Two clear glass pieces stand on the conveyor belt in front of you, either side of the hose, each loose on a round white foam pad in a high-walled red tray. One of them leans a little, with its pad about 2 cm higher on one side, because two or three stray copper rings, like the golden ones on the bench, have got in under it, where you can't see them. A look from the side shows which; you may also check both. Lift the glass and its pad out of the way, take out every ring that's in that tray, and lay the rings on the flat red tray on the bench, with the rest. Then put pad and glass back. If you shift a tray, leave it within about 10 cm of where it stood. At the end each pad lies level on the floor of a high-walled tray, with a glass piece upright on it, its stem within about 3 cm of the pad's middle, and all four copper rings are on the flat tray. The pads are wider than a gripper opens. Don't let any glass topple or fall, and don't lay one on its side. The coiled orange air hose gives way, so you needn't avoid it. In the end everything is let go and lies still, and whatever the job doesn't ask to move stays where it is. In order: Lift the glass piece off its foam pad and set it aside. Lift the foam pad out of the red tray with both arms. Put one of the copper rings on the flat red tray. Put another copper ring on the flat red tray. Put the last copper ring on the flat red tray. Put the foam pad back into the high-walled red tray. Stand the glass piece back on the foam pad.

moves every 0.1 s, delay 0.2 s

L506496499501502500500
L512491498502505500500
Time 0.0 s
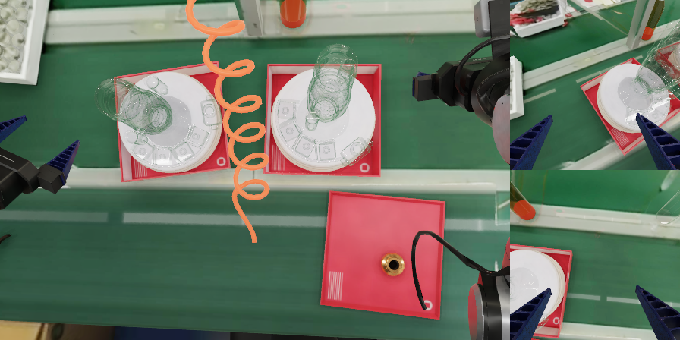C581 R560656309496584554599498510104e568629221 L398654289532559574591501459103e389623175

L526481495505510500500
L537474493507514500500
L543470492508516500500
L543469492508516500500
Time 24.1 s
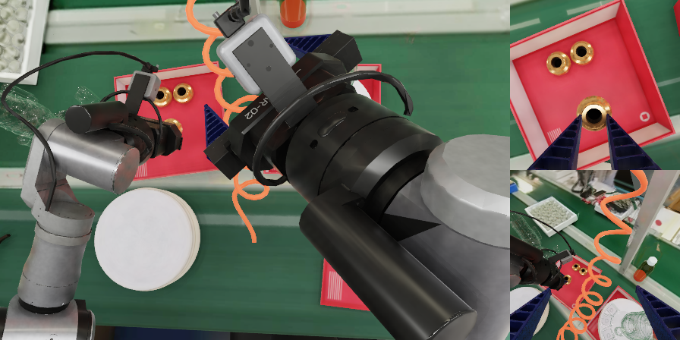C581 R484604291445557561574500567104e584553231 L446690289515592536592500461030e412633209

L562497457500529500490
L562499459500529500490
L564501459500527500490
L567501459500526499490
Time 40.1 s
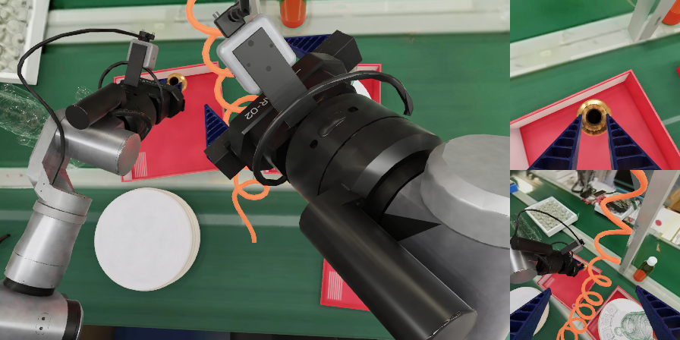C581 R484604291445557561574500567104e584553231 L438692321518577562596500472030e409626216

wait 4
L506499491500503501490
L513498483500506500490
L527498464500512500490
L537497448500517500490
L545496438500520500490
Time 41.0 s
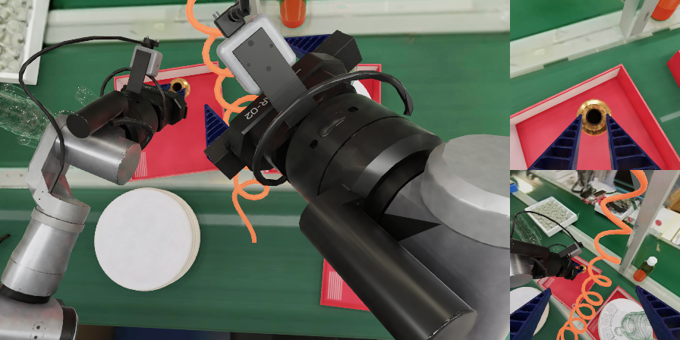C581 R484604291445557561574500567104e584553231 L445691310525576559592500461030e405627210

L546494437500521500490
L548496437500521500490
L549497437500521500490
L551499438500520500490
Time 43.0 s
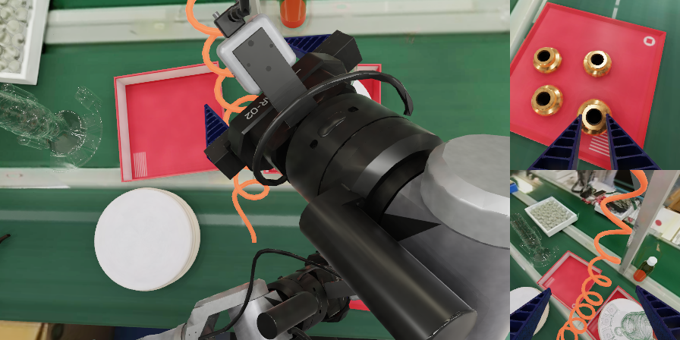C581 R484604291445557561574500567104e584553231 L527707225562577516525500403030e425647188

L502502497500501500524
L502500498500501500516
hold
hold
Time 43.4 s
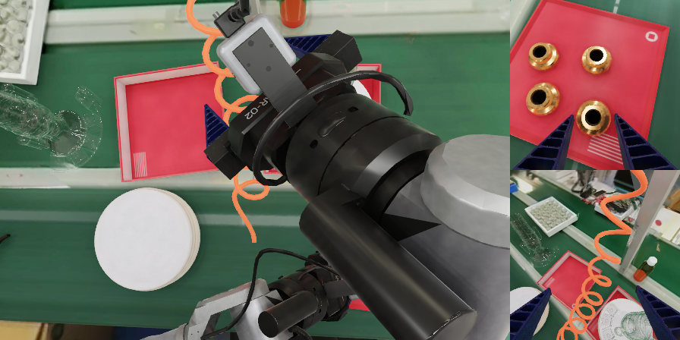C581 R484604291445557561574500567104e584553231 L527708224562576516525500403053e425647188

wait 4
L500492499500499500500
L500484500500498500500
L497466501500495498500
L492454502500494497500
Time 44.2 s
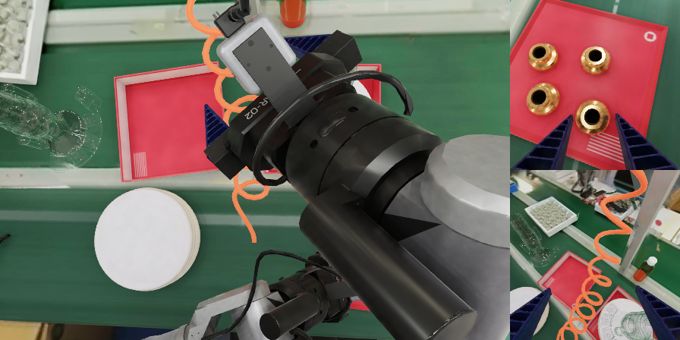C581 R484604291445557561574500567104e584553231 L527705224562577516525500403053e424647187

L471460505500493497540
L451472509500491497540
R496505494500497501500 L438482510499491498535
R491510487501494502500e505513503 L435483511499491497516
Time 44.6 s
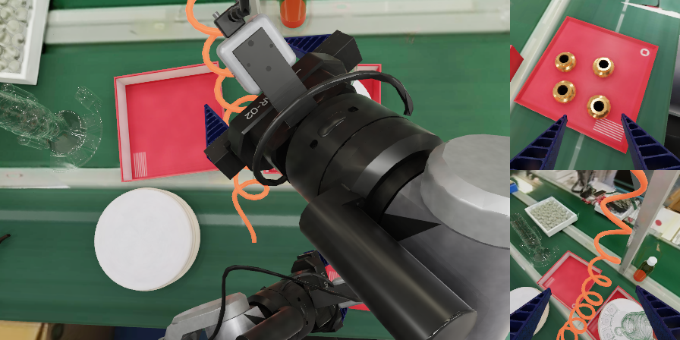C581 R484604290444557560573500568104e585555231 L512690226562575523536499407092e412641182

R481523473502488503500e507524506 L432484512500491498506e445460472
R471532462503482505500 L432485511500491498500e449451471
R465548453503479506500 L432488512500491498500
R466558451503479506500 L431491512501491498500
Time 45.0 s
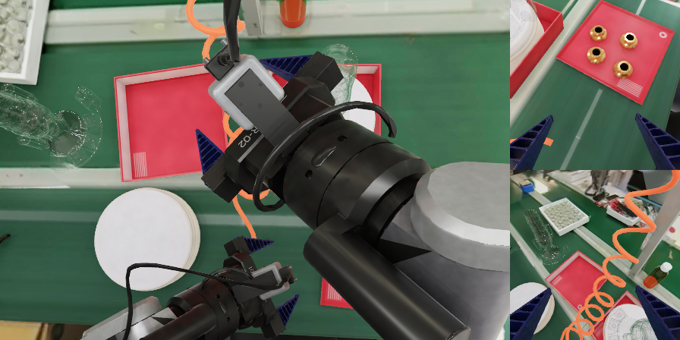C581 R476611281432552553561500579104e586563233 L487684230562573529547496412102e393626173

R473561455500482502500 L434494511500480496500
R481556465499486500500 L435500511498470495500
R484552474499489498500e490540503 L437503508498466493500
R487553477497491496500 L436505509498463492500
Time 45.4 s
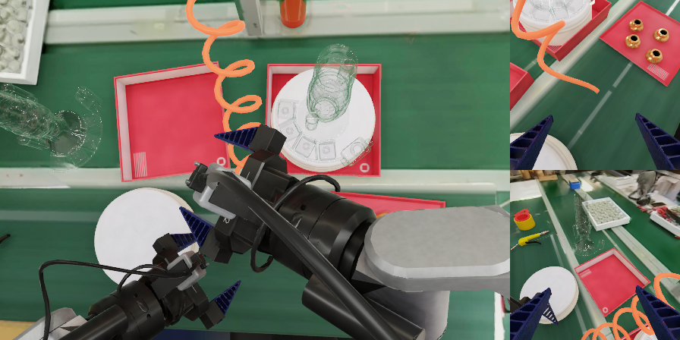C581 R463637262418547533536498593104e584583236 L457681235554568549573491433102e384606156

R487554478498492497500 L436507507498462491500
R488557478499492497500 L436507508498462492500
R488561476498492496500 L436507508498463492500
R488562478498491496500 L437506509499463492500
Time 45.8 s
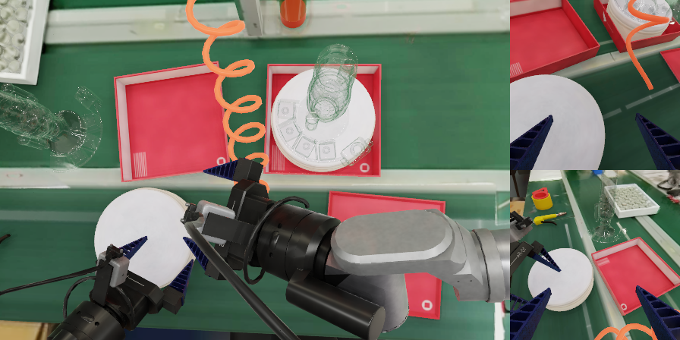C581 R458656253417551522525499597104e578596237 L434684239532565569595480475102e393606137

R488562478498491497500 L445506507498468493500e544530479
R490561480499492497500e477532493 L455504506499474494500
R492552482499493497500 L470501506500483496500
R493543486499495497500 L481501504500489498500
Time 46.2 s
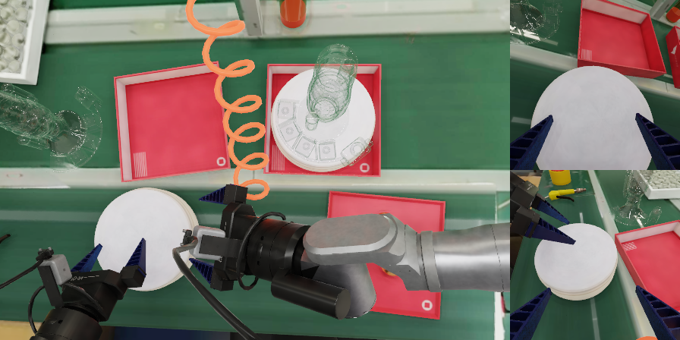C581 R453681244417555510511499599104e569607236 L412686241504564576593469521102e408615127

R495528492499497498500 L491499502500495499500
R498518494499498499500 L497499501
R500509499
R500503499
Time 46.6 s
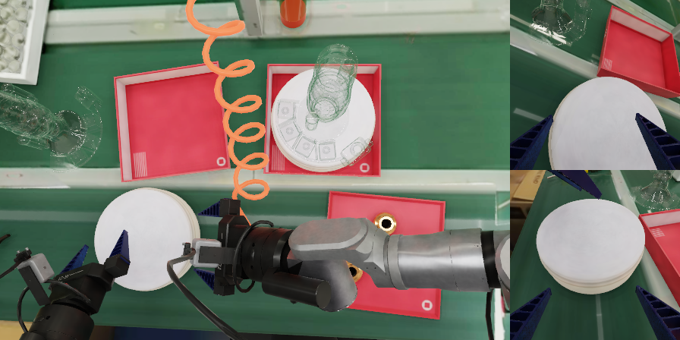C581 R450694239418557504505500600104e563614234 L407686242499565576590467529102e413620127

hold
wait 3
R498503499 L499504500
R495506500 L499509500
R492510501 L500516500
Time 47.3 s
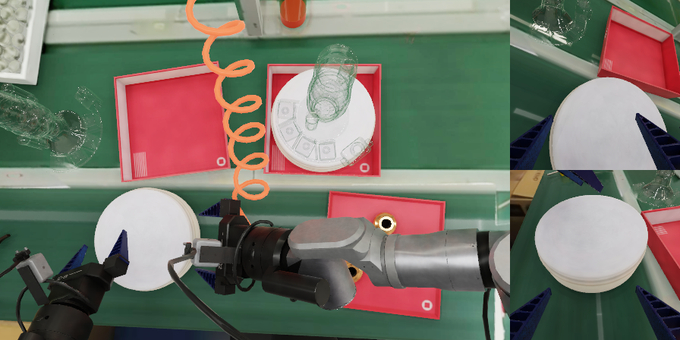C581 R450695239418557504505500600104e561615234 L407687242498565576590467529102e413620127

R491513501 L500520500
R493511501 L500516500
R496508501 L501510500
R495504501 L501504500501500500468
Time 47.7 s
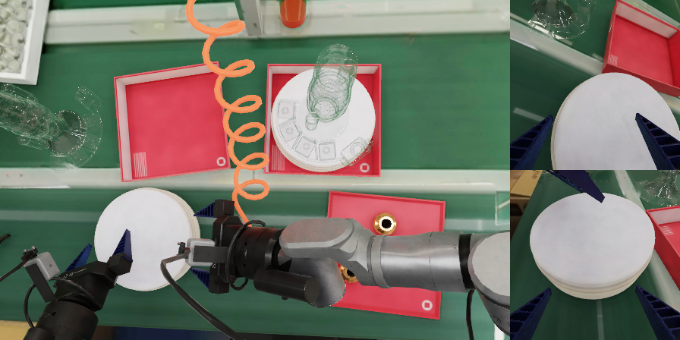C581 R446699239418557504505500600104e557617233 L406694242499565576590467529102e413622129

R493502500 L501502500500500500468
R493500501 L501501500500500500481
R493499501 L502500500
R493499500 L504500500
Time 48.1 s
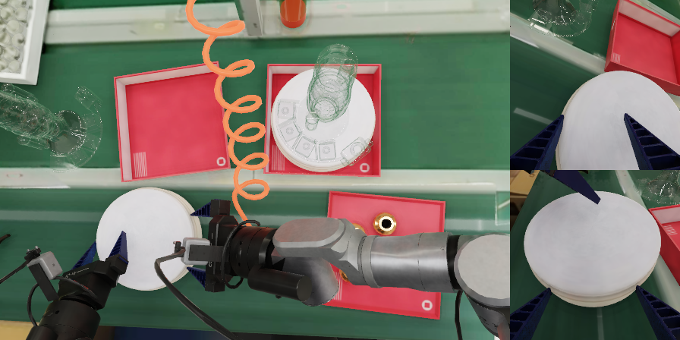C581 R444701239418557504505500600104e555618232 L405695242498565576590468530072e413622129

R493498500 L505500500
R495493500 L506495500
R496488500 L507490501
R497475501 L507479502
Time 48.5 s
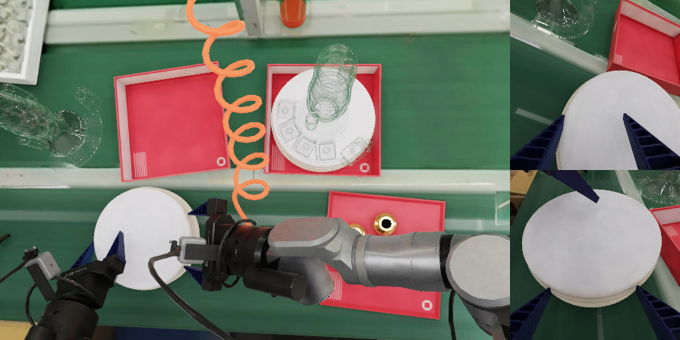C581 R443701240419558504505500600104e554616233 L405694242497564577590468530072e413622129

R496465502 L507470503
R497464508501501501500 L508469511500503499500
R499468513501503501500 L510473518500505499500
R502479528500509501500e511500499 L515482540501510499500e474513534
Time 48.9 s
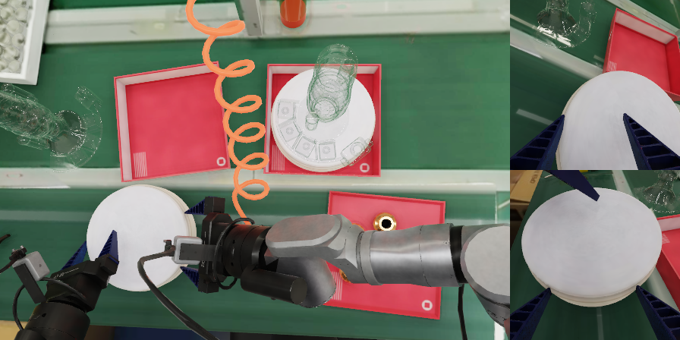C581 R444691241419559505506500600104e556612236 L405684244498565576590469529072e410621131

R504489539500514502500e511512493 L519492558501515499500e464517556
R504493544500517502500 L521497566501517499500
R504495544500516501500 L521501564500517499500
R503495545500516502500 L521502562499517499500
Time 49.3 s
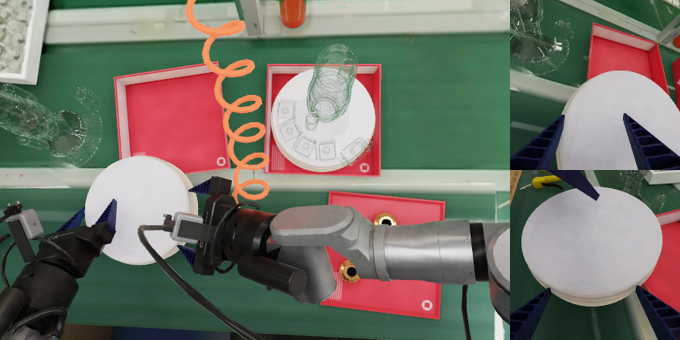C581 R447687258422559522527500596104e559613235 L410679269514564575595469509072e396623153

R503494546501516502500 L521502562499517499500
R502494546500515502500 L522502561499516498500
R501495546500515502500 L521503560499516499500e509502573
R500495539501513501500e486509495 L519503550499514499500
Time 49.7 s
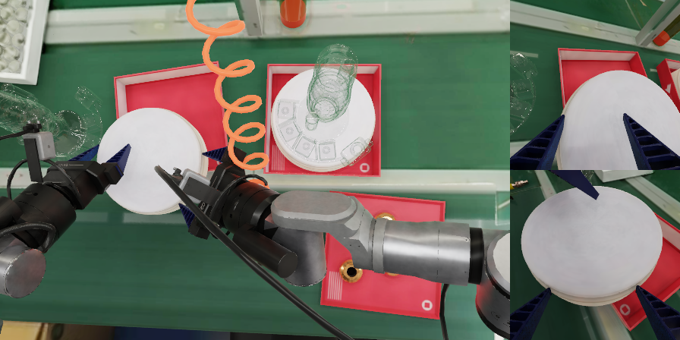C581 R449687274428559538546500589104e557617233 L415679293529564571594468489072e390623179

R500495533501511501500e486508495 L518503541498511498500
R498495522500508501500 L514504526498507499500
R498496515501505501500 L511504514499505499500
R498496507 L508505503499503499500
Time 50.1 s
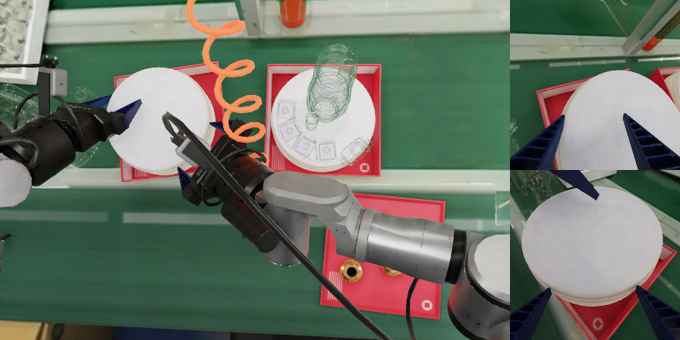C581 R450686288435559549560500580104e553619231 L420678312540564566592469475072e394623200

R498496503 L508505498
R498496502 L507505496
R498496502 L507505496
R498496502 L507505496
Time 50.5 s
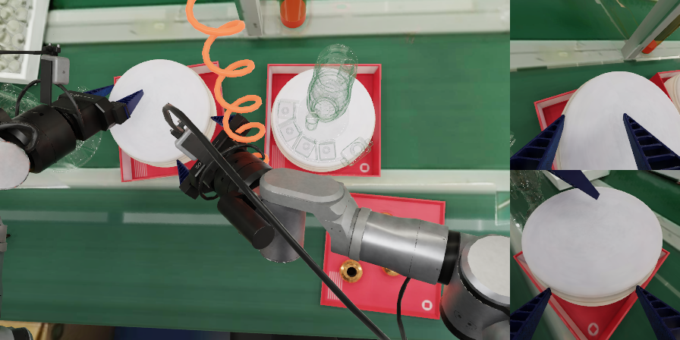C581 R450686289436558550562499579104e551620231 L420678313541564565591469473072e396623204

R498496502 L507504496
R498496502 L507504496
R498496502 L507504496
R498496502 L507504496
R498496502 L507504496
R498496502 L507504496
R498496502 L507504496
R498496502 L507504496
R498499500 L508508494
R499503498 L509511492
R499515498 L508523492
R498524500 L507533494
R498526500 L507534494498501499500
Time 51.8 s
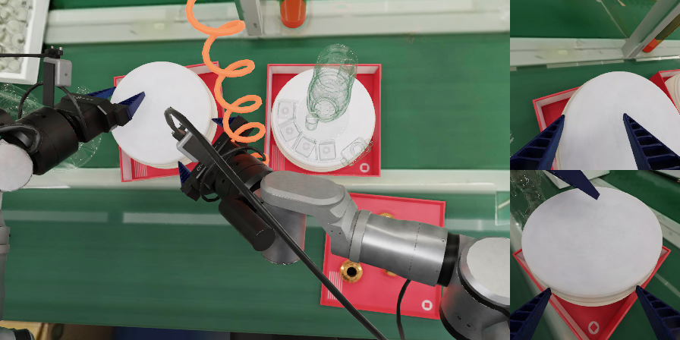C581 R450690288436558551562499579104e550622229 L420682313541563566591469473072e397624204

R498522501 L508529495
R499514501 L508521496
R499507501 L508515495
R500501500 L507508496498502499531
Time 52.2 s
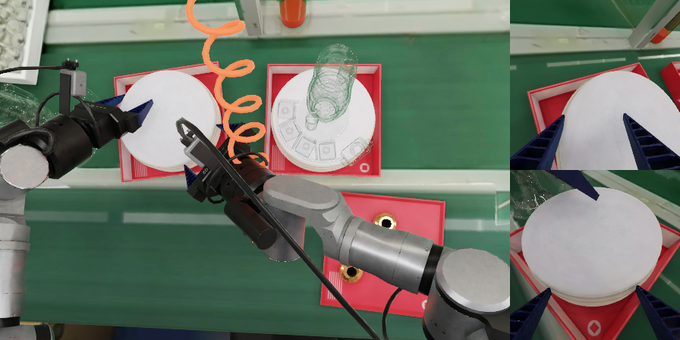C581 R450700288436558551562500578104e547625226 L420692312541564565591469473072e401627205

R503498497 L507505496498502499531
R507498494 L505502498499501500518
R511501494 L502500499
R507501497
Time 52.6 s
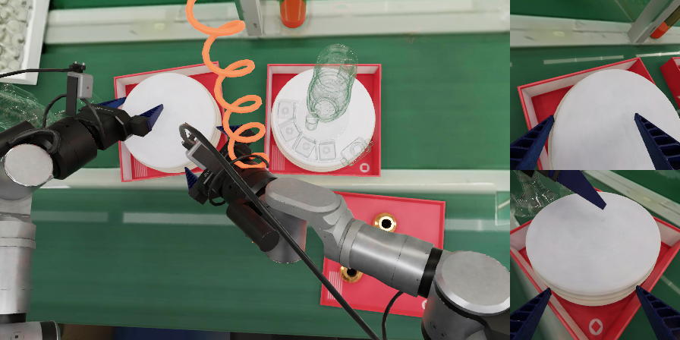C581 R452700286435557551561499579104e549627225 L422694311542564564591467473102e402627206

R504500500
R502500501 L500502498
R502501501 L500502499
R502501501 L501501499
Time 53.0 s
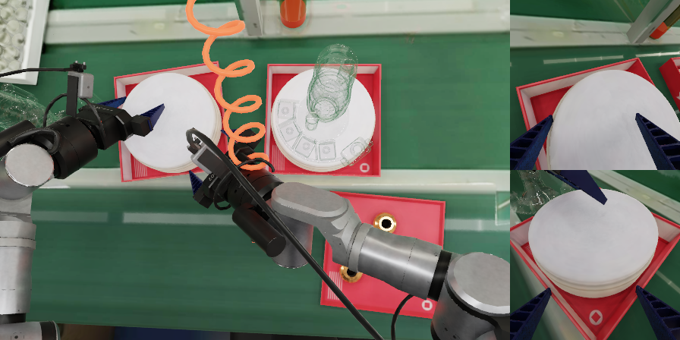C581 R452700285435557550561500579104e551627225 L422694311542564564591467473102e402627206

R502501501
R502500501
hold
hold
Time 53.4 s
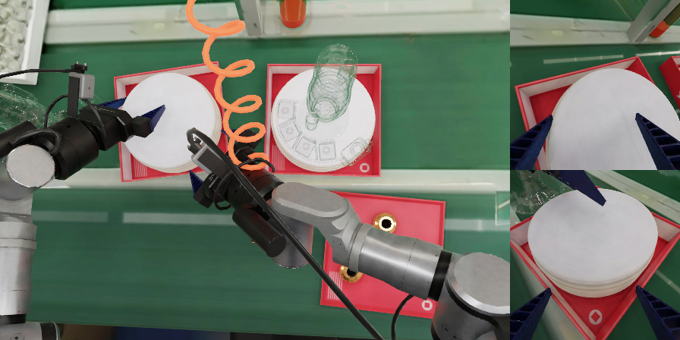C581 R453700286436557551562500579104e551627225 L422694311542565563591468472102e402627206

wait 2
R500499499 L500493500
R501498497 L500486500
R502495493 L496472497501500501500
R502493490 L493461493
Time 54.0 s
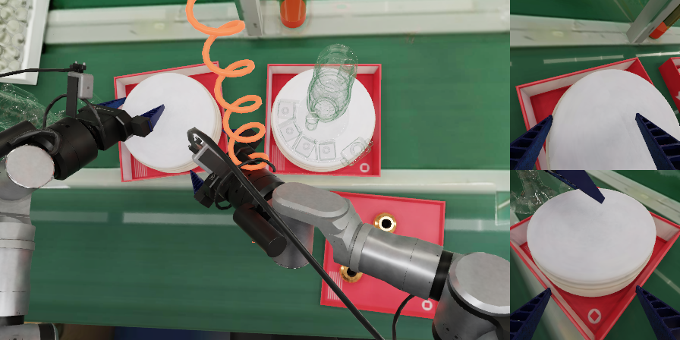C581 R453699285436557551562499579104e553628224 L422690311542565564591468473102e398626203

R502490484 L481461483505498504500
R503487481 L470466474508496507500
R503486477499498501500 L464471465507495507500
R502486476499497501500 L461469465507495507500
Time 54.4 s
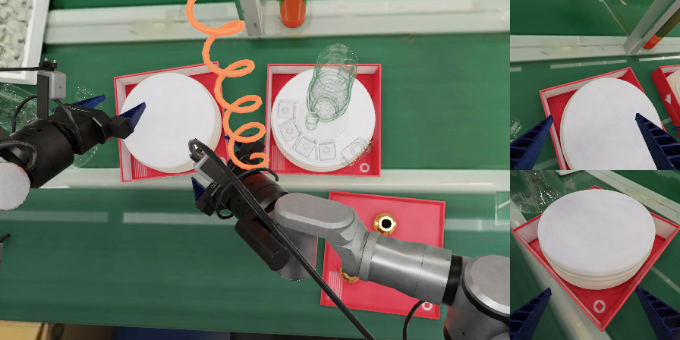C581 R455695279436557551562499579104e558628224 L412675303534562570594475476102e389620190

R502487474500495500500 L460471464507495507500
R501487473500494500500 L459470463507495507500
R501489475500495500500 L458472468507494507500
R501490476500495500500 L458474475508494508500
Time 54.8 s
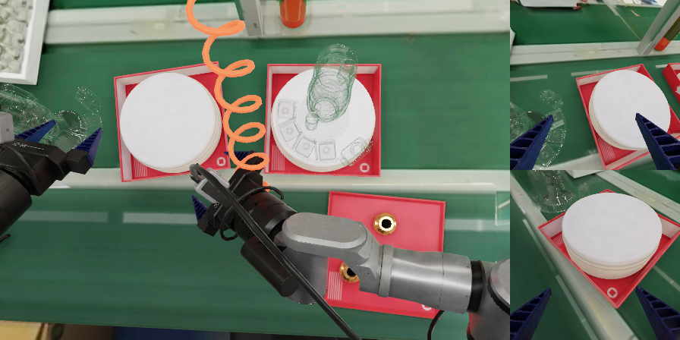C581 R456690270433557547557500582104e564628223 L397664289524558578597486481102e383614172

R501492479500495500500 L454478488506495506500
R501493482500496500500 L449481499505496504500
R501494485 L450485508504496504500e499502508
R501495488500498500500 L458491512503497503500
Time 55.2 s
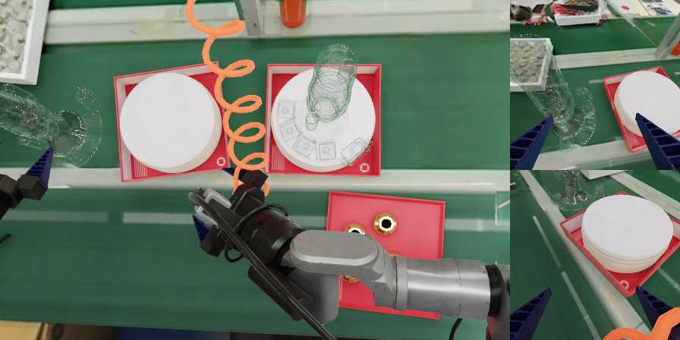C581 R457686262430557543552500585104e568627223 L379654283514552584599496486102e382610162

R500497492 L473493511502498502500
R500499495500498500500 L482496507
R500500497 L493497504
L498499501
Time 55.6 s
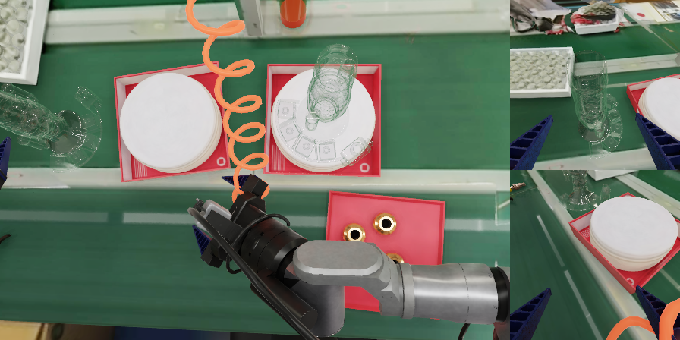C581 R457685258429557541550500586104e570627223 L366652287509550586599500489102e382610165

hold
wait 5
L500502504
L500503507
L501508514
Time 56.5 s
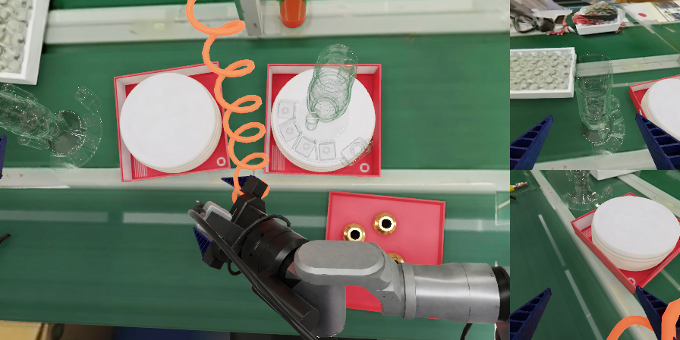C581 R457685258429557541550500587104e570627223 L366652288509551586599500489102e382610168

L502512521
L503514525
L503514526
L503513522
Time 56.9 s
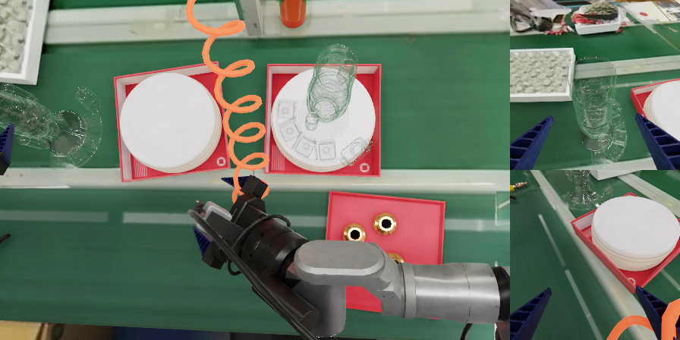C581 R457685258429557541550500587104e570627223 L367656295509551586599500489102e382612174

L502510518
L501507513501499500460
L501504508501499500460
L500503503500500500460
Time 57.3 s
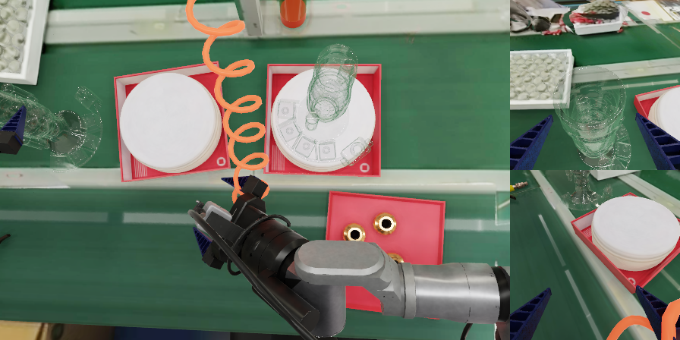C581 R457685258429557541550500587104e570627223 L368660303509550586599500490089e383615181

L499501501500500500470
L501501500500500500481
L501500500500500500481
L501500500500500500481
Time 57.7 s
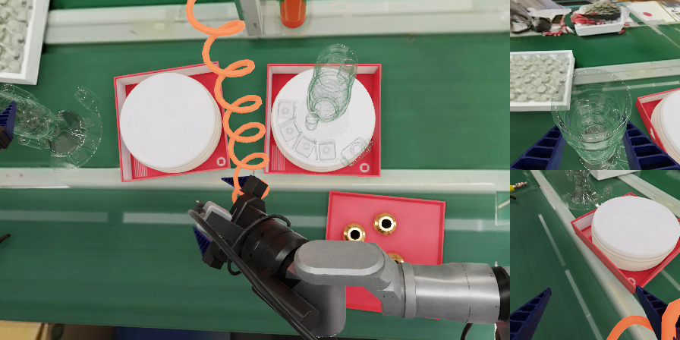C581 R457685258429557541550500587104e570627223 L367661304509550586599500490060e384615182

hold
L501496500
L501491500
L501479501
L500467503
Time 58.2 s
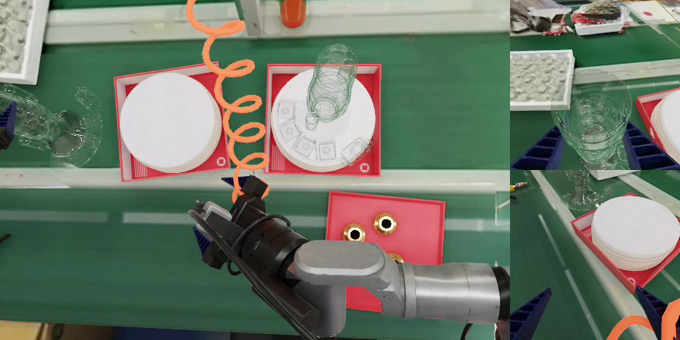C581 R457685258429557541550500587104e570627223 L368660303509552585599499490060e383613182

L498455505503500501490
L498452505503500501490
L499457505
L500461505
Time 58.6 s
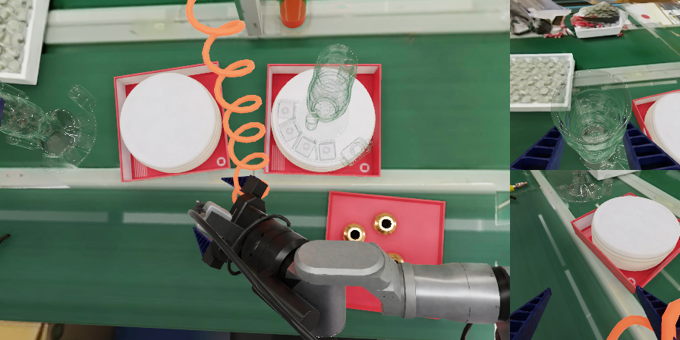C581 R457685258429557541550500587104e570627223 L368649302509552585600499490060e380608181

L500470504
L499477504
L499485503
L499488504
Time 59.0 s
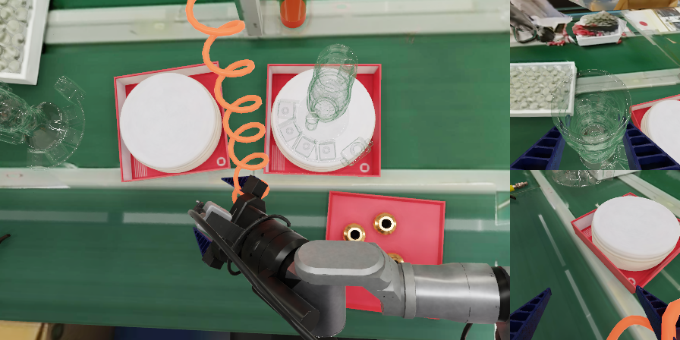C581 R457685258429557541550500587104e570627223 L368640303509552585599500490060e378603180

L500489504
L500489504
L500490504
L499490504
L499492503
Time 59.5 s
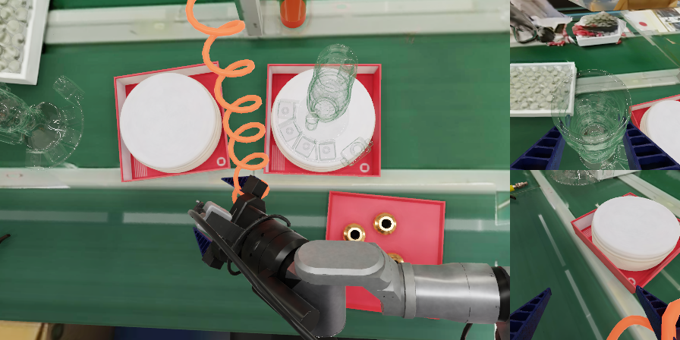C581 R457685258429557541550500587104e570627223 L368639303509552585599500490060e378603180

L500493503
L500496502
L500498501
hold
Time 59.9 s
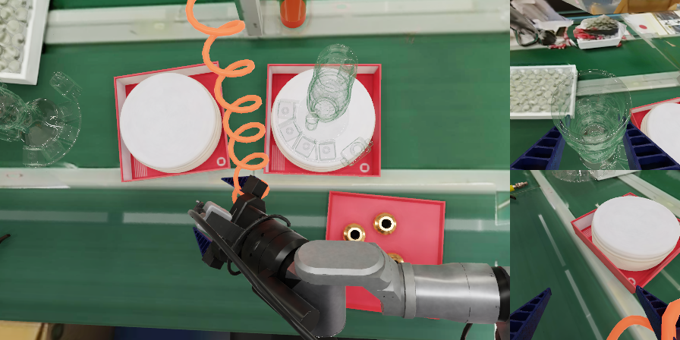C581 R457685258429557541550500587104e570627223 L368637303509551586599500490060e378603180

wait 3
L508500500500501500490
L515500500500502500490
L532501500500504500490
L545504499499505500490
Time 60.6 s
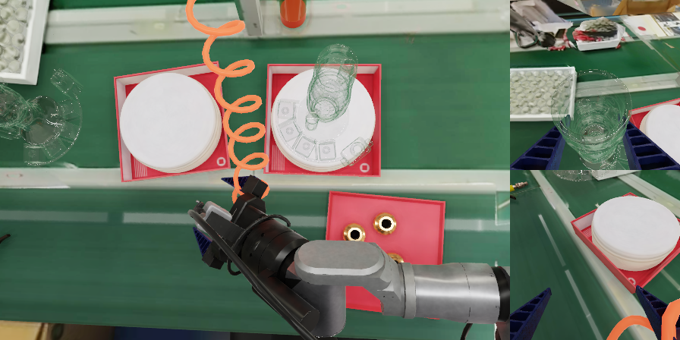C581 R457685258429557541550500587104e570627223 L371636304510550586599500489060e378603180

L556504499499507500490
L556503499500507501490
L557502499500507500490
L558501500500507500490
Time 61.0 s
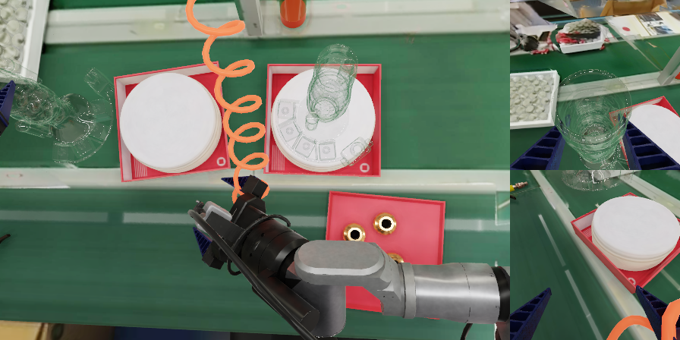C581 R457685258429557541550500587104e570627223 L391637304516550585598500481060e378603180

L558502500499507500490
L558503499499507500490
L558502499500507500490
L558502499500507500490
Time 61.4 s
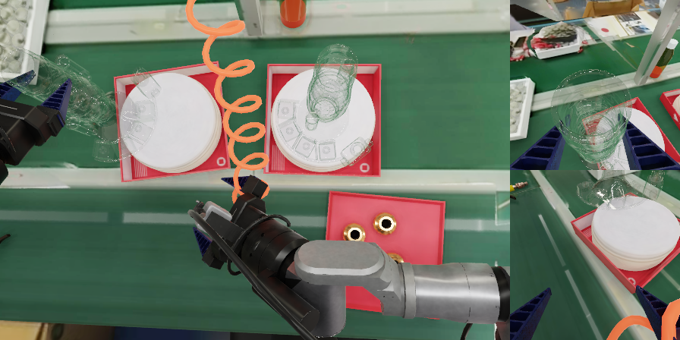C581 R457685258429557541550500587104e570627223 L414637305524550583596500473060e380607185

L547507500499506500490
L536513500500505500490
L516516499e510516504
L506516498
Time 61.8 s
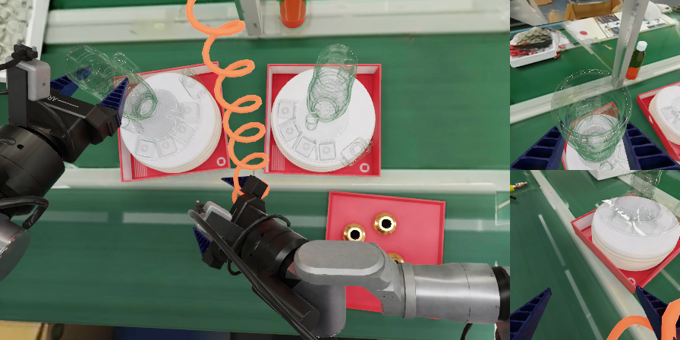C581 R457685258429557541550500587104e570627223 L434639306531549581593500464060e384613190

L499512499
L499510499
L500506499
L500505499
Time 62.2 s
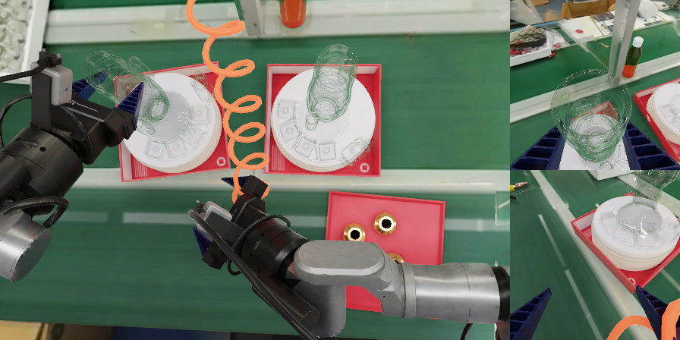C581 R457685258429557541550500587104e570627223 L435642305531549581593500464060e386616191

L500504499
L500504499
L500504499
L500504500
L500503500
hold
